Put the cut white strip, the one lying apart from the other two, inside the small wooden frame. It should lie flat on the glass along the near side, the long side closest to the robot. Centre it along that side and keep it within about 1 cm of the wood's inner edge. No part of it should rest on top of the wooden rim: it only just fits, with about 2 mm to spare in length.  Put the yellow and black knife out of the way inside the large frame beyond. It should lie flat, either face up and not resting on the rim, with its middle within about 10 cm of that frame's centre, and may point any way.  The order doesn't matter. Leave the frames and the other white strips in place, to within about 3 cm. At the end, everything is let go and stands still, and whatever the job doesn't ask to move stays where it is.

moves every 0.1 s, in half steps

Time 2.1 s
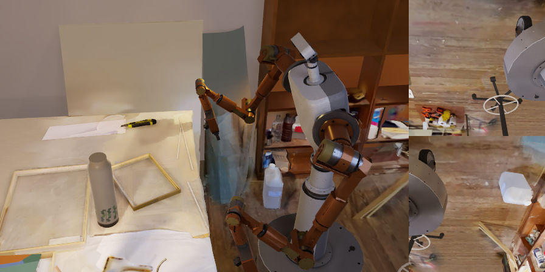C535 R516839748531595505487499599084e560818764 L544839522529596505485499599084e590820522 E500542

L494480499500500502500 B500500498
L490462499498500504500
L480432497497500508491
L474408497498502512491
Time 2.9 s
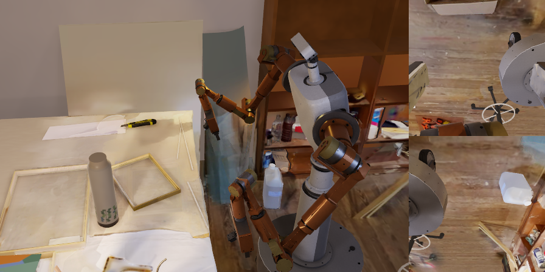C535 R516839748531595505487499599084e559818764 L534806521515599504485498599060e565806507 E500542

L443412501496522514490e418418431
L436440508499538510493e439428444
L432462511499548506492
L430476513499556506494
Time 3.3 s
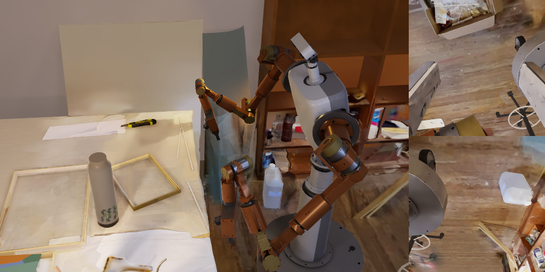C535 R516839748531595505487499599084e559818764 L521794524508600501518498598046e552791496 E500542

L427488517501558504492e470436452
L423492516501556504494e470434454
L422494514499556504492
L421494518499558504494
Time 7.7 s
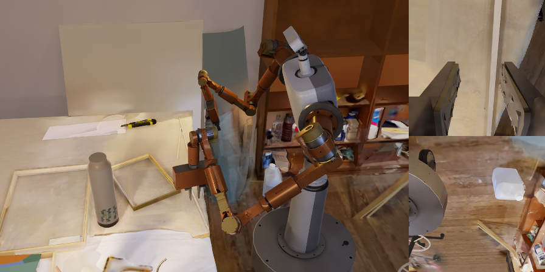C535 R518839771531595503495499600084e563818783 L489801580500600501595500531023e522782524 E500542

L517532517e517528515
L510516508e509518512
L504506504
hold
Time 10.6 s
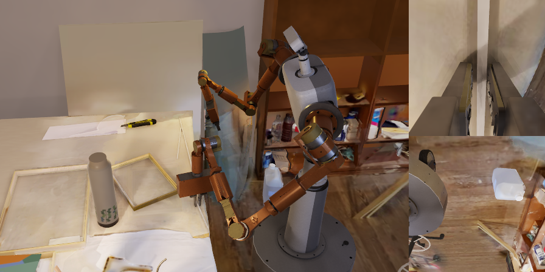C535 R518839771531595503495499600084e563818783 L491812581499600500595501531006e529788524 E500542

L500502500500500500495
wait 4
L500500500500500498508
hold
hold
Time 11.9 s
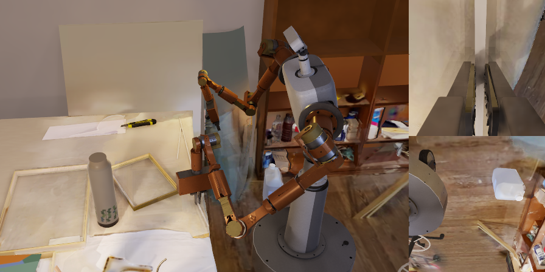C535 R518839771531595503494499600084e563818783 L491807581501600500595500531004e525786526 E500542

L460440534
L433462559500502502500
L412490573
L406500579500502500500
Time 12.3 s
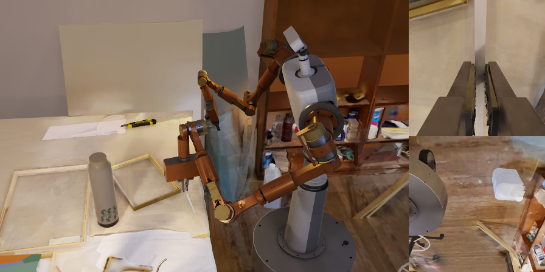C535 R518839771531595503494499600084e562818783 L476801593500600500595500530004e515777537 E500542

L406498579
L406496579500502500500
L406496579500504500500
L412496577e471448591
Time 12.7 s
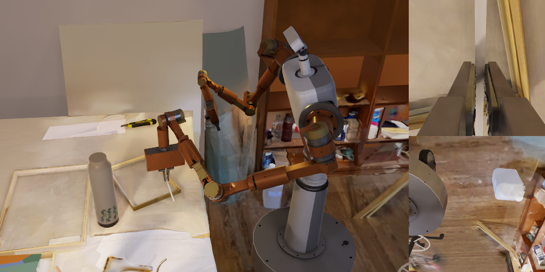C535 R518839771531595503494499600084e562818783 L456801609501600500596499528004e507766554 E500542

L416496574e477446593
L435506559
L452512541500502502500
L471522527
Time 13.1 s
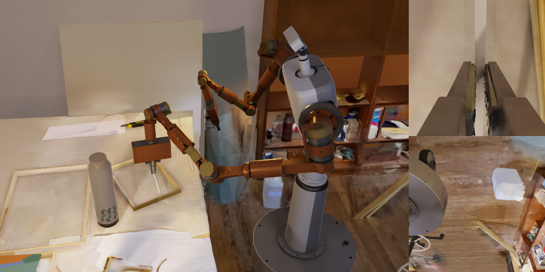C535 R518839771531595503495499600084e563818783 L443802621500600500596500527004e503757568 E500542

L481526519
L490516509
L498504504
hold
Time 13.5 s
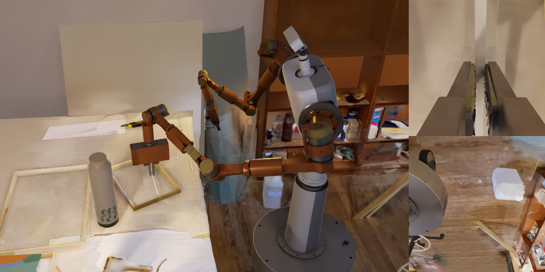C535 R518839771531595503495499600084e563818783 L442806623500600500596500527004e503757571 E500542

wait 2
L498512500
L498520500500498500500
L502522500500496500500
L504520502
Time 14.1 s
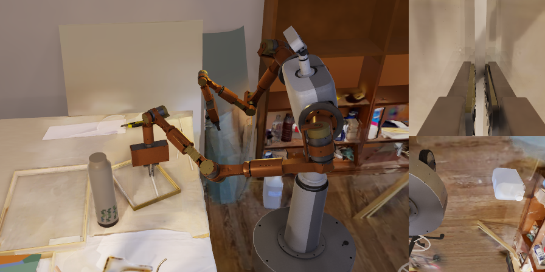C535 R518839771531595503495499600084e563818783 L441808623499600500596500528004e504758571 E500542

L510512506500488498500
L515504511500480498500
L519504513500478500500
L519504513500478500500
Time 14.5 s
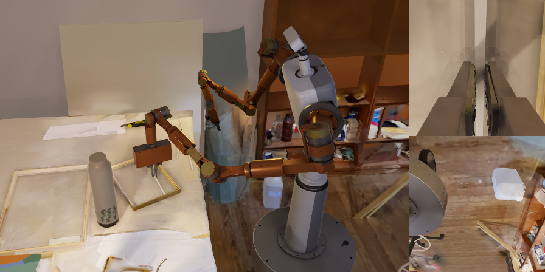C535 R518839771531595503495499600084e563818783 L444809625500600499591500542004e505760572 E500542

L519504511500478500500
L519502511500478500500
L514506509500488500500
L510508506500496500500
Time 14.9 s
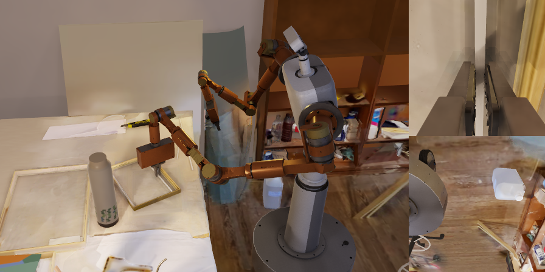C535 R518839771531595503495499600084e563818783 L447810626500600499585501553004e506762572 E500542

L506506504500498500514
L502504502500498500505
L500502500500500500495
hold
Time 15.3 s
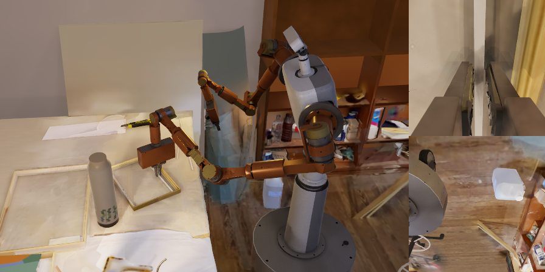C535 R518839771531595503495499600084e563818783 L448810627500600500584500554006e506763572 E500542

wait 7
L500492500
L500484500
L498486500
L496488498
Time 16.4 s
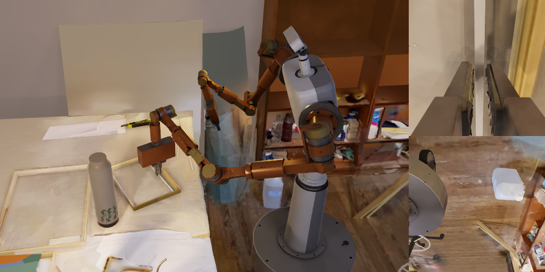C535 R518839771531595503495499600084e563818783 L448809627500600499585501553006e506762572 E500542

L486494491
L479498487
L481504487
L484510491
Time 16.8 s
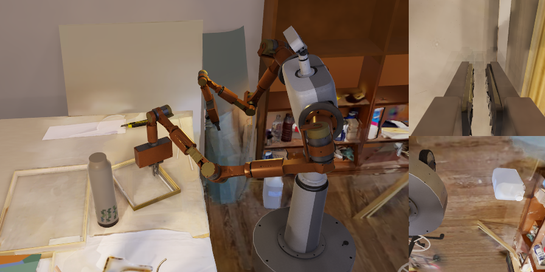C535 R518839771531595503495499600084e563818783 L445808625500600500585500553006e505761572 E500542

L492514496
L498514500
L502512502
L504508502
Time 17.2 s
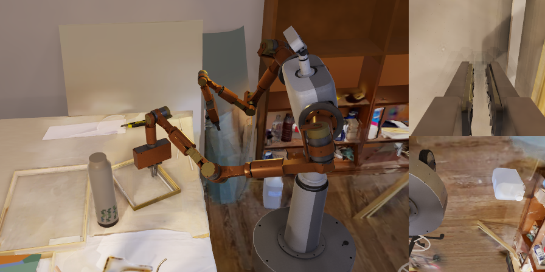C535 R518839771531595503495499600084e563818783 L444810625500600500585500553006e505761572 E500542

L512504507
L517502511
L521502513
L521502513
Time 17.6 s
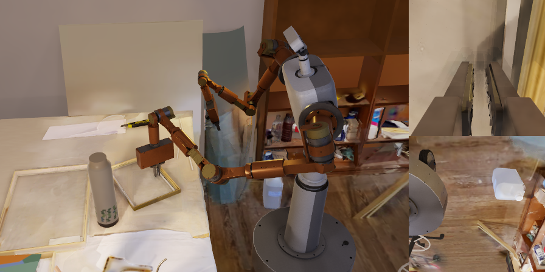C535 R518839771531595503495499600084e563818783 L447810626500600500584500554006e506762572 E500542

L517502511
L514502509
L510502506
L506502504
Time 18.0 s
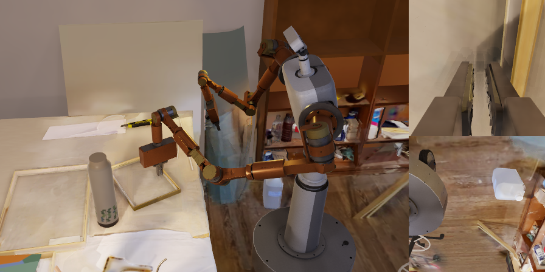C535 R518839771531595503495499600084e563818783 L449810628499600500585501553006e507764573 E500542

hold
hold
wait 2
L496482498
L492466496
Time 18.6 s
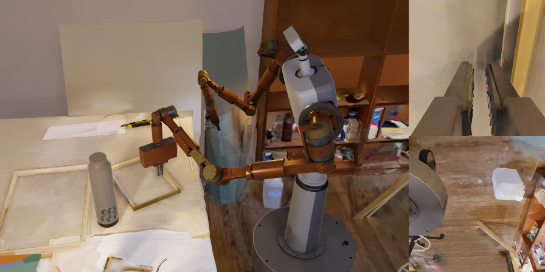C535 R518839771531595503495499600084e563818783 L450809628500600499585501553006e506763573 E500542

L492438494
L494414498
L494424500
L496446500
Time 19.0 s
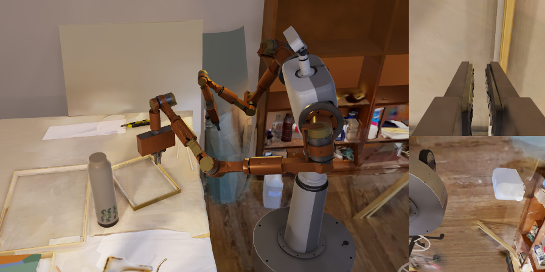C535 R518839771531595503495499600084e563818783 L448793628499600499585501553006e503755574 E500542

L498474500
L500492500
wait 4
B503498495
B505496489
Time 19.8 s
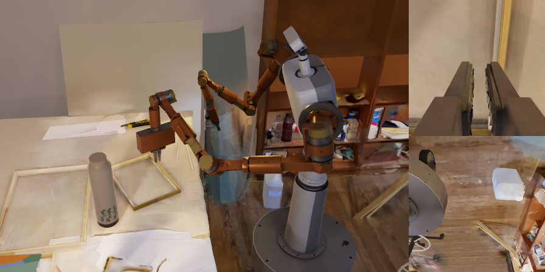C535 R518839771531595503495499600084e563818784 L448791628499600499585501553006e502753575 E500542

B507495484
B508494481
B508494479
B508494479
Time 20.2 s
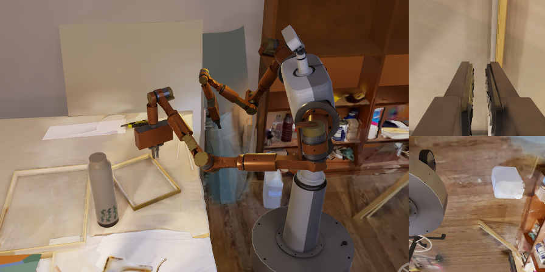C535 R520839776531595502498499600084e565818787 L445791635499600499586501550006e498753579 E500542

B507494479
B507495479
B507495479
B508495479
